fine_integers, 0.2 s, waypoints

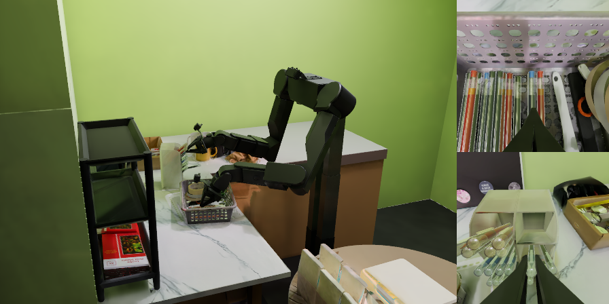R 520 -236 173, 89 -27 -36, -29 -96 0, 8. L 546 78 35, 58 -14 -81, -24 -97 0, 0. Camera 1010 1610 856, -33 -88 -34, -94 35 0
51950,-23579,17349,24309,-3672,16746,845,54609,7771,3468,28927,-3483,9502,0

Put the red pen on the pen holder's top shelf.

52176,-23667,16751,24395,-3584,16546,0,54616,7797,3472,28923,-3470,9491,0
